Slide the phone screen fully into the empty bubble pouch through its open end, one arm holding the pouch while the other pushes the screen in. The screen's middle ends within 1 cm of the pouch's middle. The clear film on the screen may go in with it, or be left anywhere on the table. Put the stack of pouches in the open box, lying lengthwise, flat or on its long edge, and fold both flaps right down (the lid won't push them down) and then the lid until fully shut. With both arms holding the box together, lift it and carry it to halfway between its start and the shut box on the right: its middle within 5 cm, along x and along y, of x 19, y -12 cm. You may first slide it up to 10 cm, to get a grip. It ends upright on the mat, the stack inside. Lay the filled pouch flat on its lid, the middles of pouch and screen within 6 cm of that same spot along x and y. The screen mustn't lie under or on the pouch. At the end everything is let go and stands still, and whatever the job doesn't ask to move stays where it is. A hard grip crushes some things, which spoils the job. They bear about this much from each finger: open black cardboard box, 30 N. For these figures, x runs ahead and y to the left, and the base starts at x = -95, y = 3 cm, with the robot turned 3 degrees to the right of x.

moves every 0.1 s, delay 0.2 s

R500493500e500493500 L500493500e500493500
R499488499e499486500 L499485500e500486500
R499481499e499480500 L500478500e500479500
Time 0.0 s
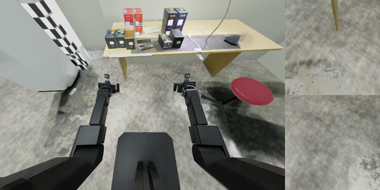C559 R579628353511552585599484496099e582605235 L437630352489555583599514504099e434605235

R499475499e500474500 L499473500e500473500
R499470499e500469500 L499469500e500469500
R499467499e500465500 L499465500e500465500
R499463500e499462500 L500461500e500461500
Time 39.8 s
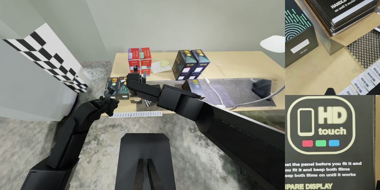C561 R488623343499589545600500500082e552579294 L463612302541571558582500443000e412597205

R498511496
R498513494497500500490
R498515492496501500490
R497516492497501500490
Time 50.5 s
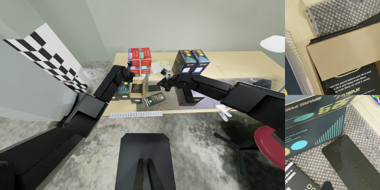C561 R526619341431564535544499590000e617561281 L479622351530589534591483463000e422592268

L488495488502504501500
L495495489502503500500
L495494489502504499500
L491494489502504500500e480490493
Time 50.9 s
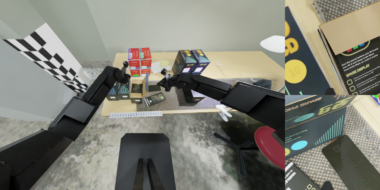C561 R526619341431564535545499590000e617561281 L472619346530588537589489455000e413589264

L488495493502502501500e480488495
L492496493502503502500
L498494494502503499500
L498495494502503499500
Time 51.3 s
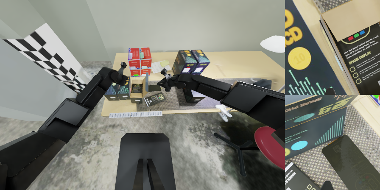C561 R526619341431564535545499590000e617561281 L468617343531587538587490452000e408587262

L494498493
L495499492500502500500e488491497
L498498495e491492499
L497499497
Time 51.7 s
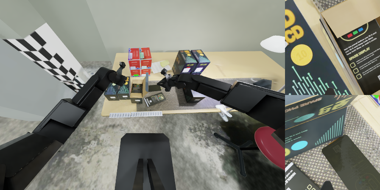C561 R526619341431564535545499590000e617561281 L468616341534586538585489449000e405585261

L502496500
L503497500
L502497500
L503497500
L502497500
L502498500
L501498501
L501498501
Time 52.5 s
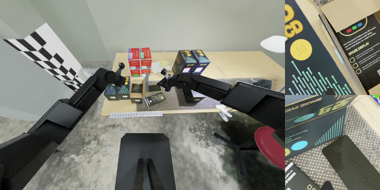C561 R526619341431564535545499590000e616561281 L467616341533586538585490448000e402584259

L500498501
L500498501
L500498501
L500498501
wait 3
R488499500 L496499489501502501514
R476498501500499500500 L491500477501505501508
R465497498500496501500 L486502468500507501509
R463497499500496501500 L484507465499506501500
R468495502 L485503468500506500508
R469492504501499499500 L486501468500506500507
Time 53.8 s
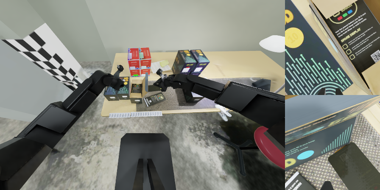C561 R516619340430564532543501590000e611564284 L464616332536586537580493441010e397582254

R469487503500499497500 L485501469500505501510
R468482502499500496500 L487502468500506500508
R466481501499500496500e476504513 L491502470501507500513
R463483498499499497500e474506512 L493503471500506501510
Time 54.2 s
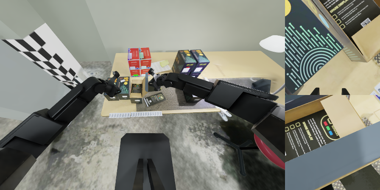C561 R506618342436569533545500589000e602566289 L460615321540585535574493433021e390578245

R462490498500500499500 L501502475500506501516
R465497498499500497500 L505502477500507501512
R471504499498500496500 L508502481500506501515
R474508502499500496500 L508504483500505501510
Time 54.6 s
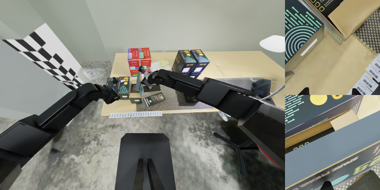C561 R493616341440574531546500589000e592569293 L460616312543584533567495426040e386575240

R481511503499501495500 L511505484499505500513
R484513503499502496500 L511505486499504500509
R487513503499501496500 L511504488499504500512
R490515502499501496500 L513504487499505500508
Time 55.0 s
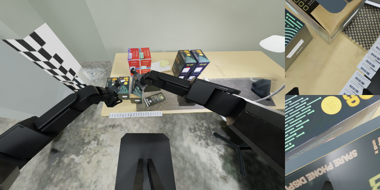C561 R485621341445578530548500588000e583571296 L463616309543584532563497423056e386575239

R494514502499501497500 L515504488499504500512
R495513500 L515503489499504499509
R497512500499500498500 L515502490500504499512
R497513498499500497500 L513503491500504500508
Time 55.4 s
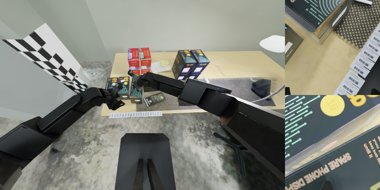C561 R483626342448580530549499587000e578572297 L467617306545585529559497419070e387576240

R496508497 L515502490500504499511
R496504497 L515502491500504499508
R510494499499497501514 L515501491500504499512
R523486500500495502508e525494496 L514501491500504500509
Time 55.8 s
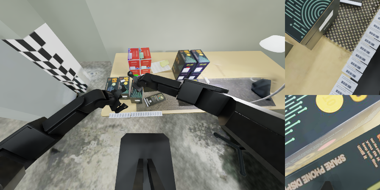C561 R482629342450581530550499587000e577572297 L472618303546584528555498416084e389578240

R523487505501498501505e523495495 L510500493499503500505
R525490508502494504512 L510499494500503499508
R524494501502486506514 L512499495501504499508
R540497510501488505524 L523502495501503500505
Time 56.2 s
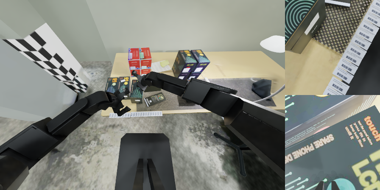C561 R489626339441578521536502593015e586569296 L476619301547585525550498414096e392581241

R548499517502489503517 L532503496501503500500
R544506512502488503524 L540503494500504497500
R538511506502487504517 L536504496
R535522502501490502523 L531505496499502500500
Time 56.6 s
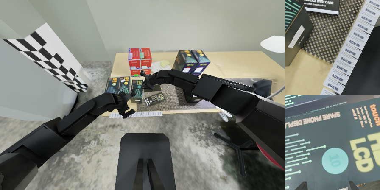C561 R501626341431572510517502599042e593565296 L486621299549584525546499411098e397586244

R532528501501492501516 L529506496
R523523499501494500508 L520505500
R519524498501496500514e496504499 L521506498499501500500
R515525493501493503513e493506499 L523507498500502501500
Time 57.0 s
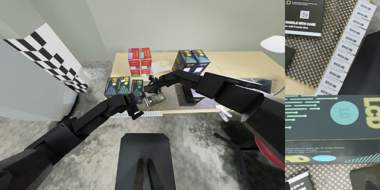C561 R513636339427568500500500600067e594563296 L498623298549584523544499410098e407592247

R512525492499495502507 L523505498
R510530487498495501514 L522505498
R512534483499492502513 L523506499500501500500
R512531485498494500507 L522505497
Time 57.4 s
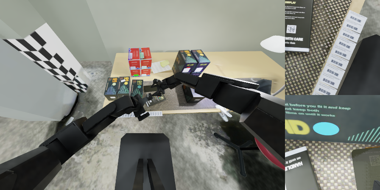C561 R517643338424565496492497600082e592564297 L505624297549584523543500410098e413596249

R507519490498498498500 L522505498499501500500
R501507495 L521506499500501501500
R498502496 L522505498
R498502496 L512503498
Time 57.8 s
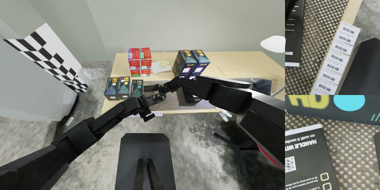C561 R521650335424564491487498599089e588565298 L514626296550583522541500409098e419599251

R498503496 L509504499
R498502496 L510504500499501501500
R499502496 L512503498
R499502496 L510502500
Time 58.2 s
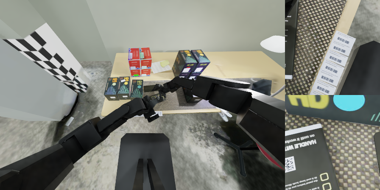C561 R521650335424564491487498599089e588565298 L519627296551584522540500408098e424600252

R499501497 L508503499
L509503499
L508502499
L507502499
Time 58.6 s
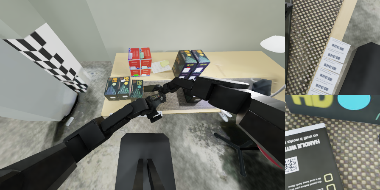C561 R520651334424564490486499599089e588566298 L522628295551584521539500408098e427601253

L504501500
L502501500
hold
hold
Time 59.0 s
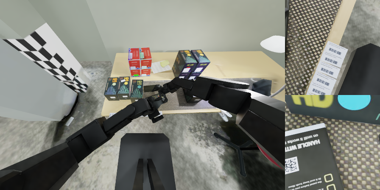C561 R520651334424564490486499599089e588566298 L524628295551584521539499408098e428602253

B505500500
B510500500
B515500500
B518500500
B520500500
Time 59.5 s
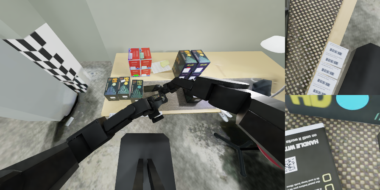C561 R520651335424564490486499599089e588566299 L524628296550584521539499408098e429602254

B520501500
B520501500
B520501500
B520501500
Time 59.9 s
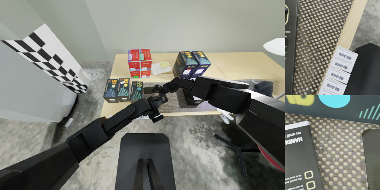C560 R524648334424564491487499599089e591562297 L527625295551584520538499408098e431598254

B520501500
B520501500
B519501500
B519501500
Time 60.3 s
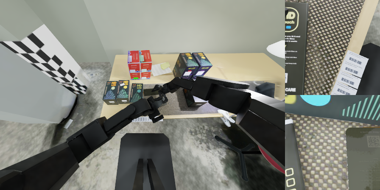C560 R521652333424564491488499599089e588566295 L524629294551584520538499407098e428602254

B519501500
B519501500
B520502500
B520502500
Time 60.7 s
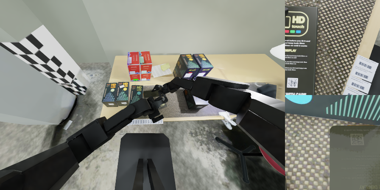C560 R523650334424564491487499599089e590565297 L526628295551584520538499408098e431601254

B520502500
B520501500
B520501500
B515501500
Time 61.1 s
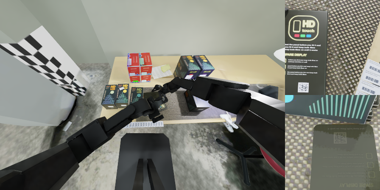C560 R521650334424564491487499599089e588564297 L524627295551584520538499408098e428600254

B510501500
B505501500
hold
hold
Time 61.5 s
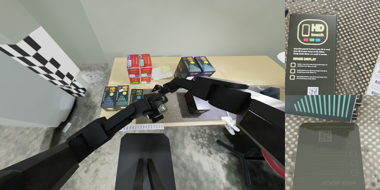C560 R520650334424564492488499599089e586564296 L522627295551584520538499407098e426600255

hold
R502503500
R503506500
R505510500499501499500
R507509501
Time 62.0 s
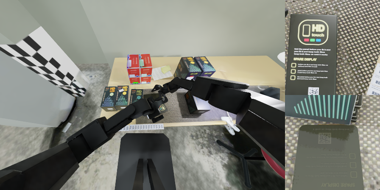C560 R519650334423563491487498599089e586564296 L522627295551584520538499407098e426600255

R508510500
R507510499
R505510499
R504509498
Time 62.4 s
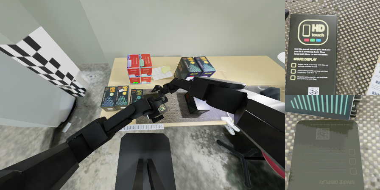C560 R520652335423563491488499599089e584565297 L522627295551584520538499407098e426600255

R504507499
R506505499
R506504499
R505503499
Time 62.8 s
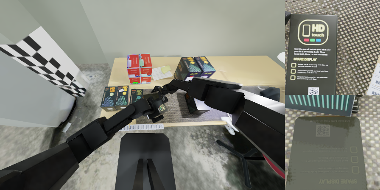C560 R520653334423563491488499599089e582566297 L522627295551584520538499407098e426600255

R505503499
R505503499
R505503500
R503501500
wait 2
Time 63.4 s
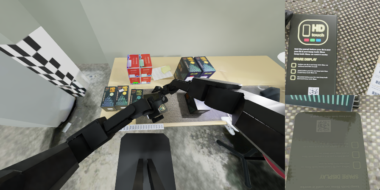C560 R520654334423563491488500599089e582566297 L522627295551584520538499407098e426600255

hold
R501501500
R501502500
hold
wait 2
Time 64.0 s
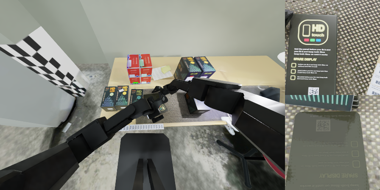C560 R521654334423563491489500599089e582566297 L522627295551584520538499407098e426600255

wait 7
R500501499499500499500
hold
R500501500499500499477
R500501500499500499477
R500501500500500499487
R499501499500499499495
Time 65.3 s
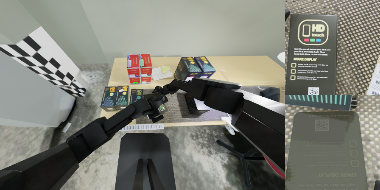C560 R521654335423563492489500599072e581566297 L522627295551584520538499407098e426600255

R499501498499499499495
R500501499500499499495
R499501499500499499505
hold
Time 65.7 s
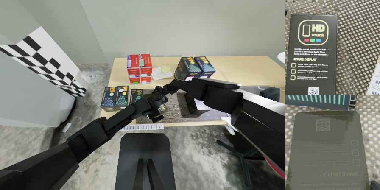C560 R521654335422562491489500599072e581566297 L522627295551584520538499407098e426600255

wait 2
R503497499
R507494500
R507485500
R508478502
R506471505
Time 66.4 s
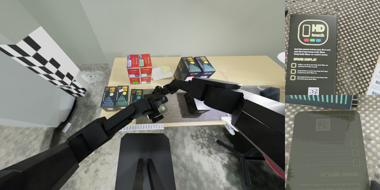C560 R522654333424564490488502599072e584565297 L522627295551584520538499407098e426600255

R500466509502500502500
R502470498503502503500
R509477487503506504500
R515486475501506504500
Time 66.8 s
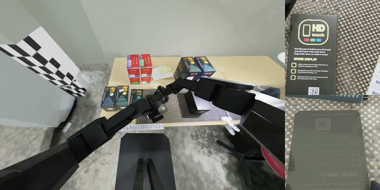C560 R525648332426566491490503599072e593564292 L522627295551584520538499407098e426600255

R515496463499505502500
R509492464500505503500
R506485471501504505500
R510486473501505504500
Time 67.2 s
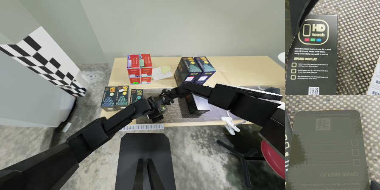C560 R534648320425566500501502600072e608564281 L522627295551584520538499407098e426600255

R512488472501507503500e529499465 Le497496504
R511489469500506503500e526499465 Le497496504
R511489469500506503500
R511487472501506503500 L499498502
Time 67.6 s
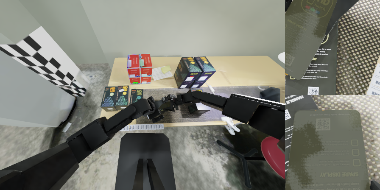C560 R541647308425566507511502599072e619564269 L523627295550584520538499407098e426600255

R511487474501505503500 L499498501
R513490471500505502500 L499498501
R513490471500507502500
R512489472500506502500
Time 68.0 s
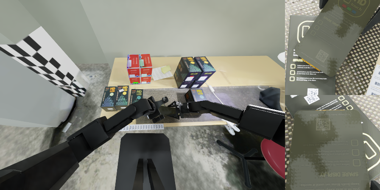C560 R547647297426566514520501598072e627562257 L523627295551584520538499407098e427600256

R513490471500505502500 L504510507
R514490474501506502500 L508521515
R514492475500505502500 L508525517
R518496479500503502500 L511526516
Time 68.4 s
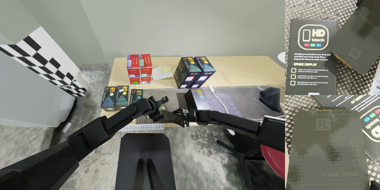C560 R554646286427565522530501595072e633558248 L524630298552583521538500407098e428600257

R521499487501502501500 L514527516500501500500
R519500492 L508523512
R521503495e504494490 L504521508
R520504498e503496492 L505518505
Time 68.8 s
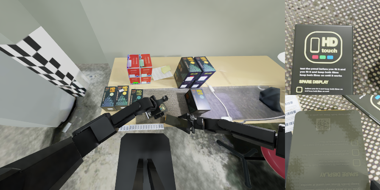C560 R561647278427564524533502594072e636554243 L527640304551583520537499407098e431599261

R521505500 L505517503
R518502503 L504512503
R511500503 L504510502
R504498502 L505508502
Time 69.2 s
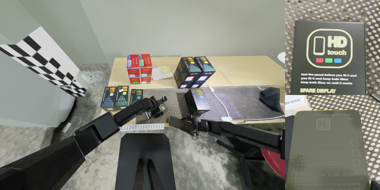C560 R568649276427564524533502594072e637554241 L528646306551584520538499407098e433599262

R501497502 L505508501
R501496502 L505507501
R501496502 L504506501
R501496502 L504506501
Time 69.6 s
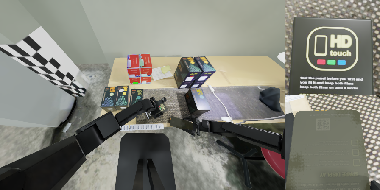C560 R568650276428565525533502594072e637553241 L528650306551584520538499407098e434599262

R501496502 L504506501
R500497502 L504503500
R500497502 L505500499
R499498502 L505498499
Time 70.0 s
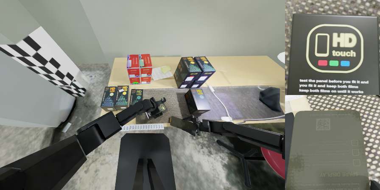C560 R569650277428565525534501594072e637553240 L528652307551584520538499407098e435599263

R499498501 L505498499
R499498501 L504498499
R499498501 L504498499
R499498501 L503499499
hold
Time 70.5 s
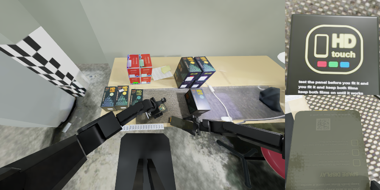C560 R569649277428565525534501594072e637553240 L529652307551584520538499407098e435599263

hold
R499498501
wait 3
L500502500
L501505500500501500500
L501505499
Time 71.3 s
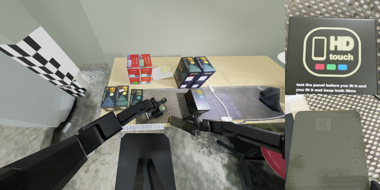C560 R569649277428564525534501594072e637553240 L529653307551584520537499407098e436599263

L500503501
L500502502
L500502501
L500502501
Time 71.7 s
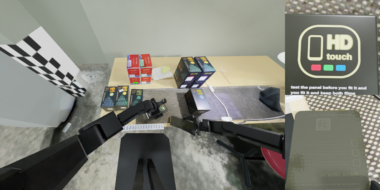C560 R569649277428564525534501594072e637553240 L530654306551584519536499407098e436599263

L499502500
L499502500
L499502500
L499502500
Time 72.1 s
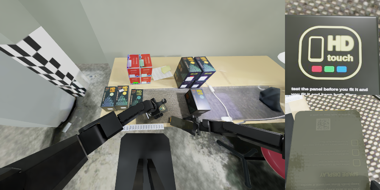C560 R569649277428564525533501594072e637553240 L530655307552583520536500407098e436599263

L499502500
L498502500
L498502500
L498502500
L498502500
L499502500
L498502500501500501500
L498502501
L498502500500500501466
L498502500500500501466
L496502503500499501479
L495502504501498501484
